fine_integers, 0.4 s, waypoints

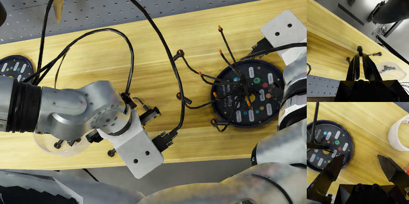R 332 -162 16, 42 24 -87, 59 -80 7, 82. L 214 91 28, 10 8 -99, -63 77 0, 7. Camera -15 -215 697, 37 37 -85, 15 -93 -33
33227,-16192,1633,-27960,-9466,-7530,8175,21402,9062,2809,-10162,28421,705,660

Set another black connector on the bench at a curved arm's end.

32993,-16393,1423,-28124,-9398,-7339,8180,20638,8747,1959,-10297,28378,715,68
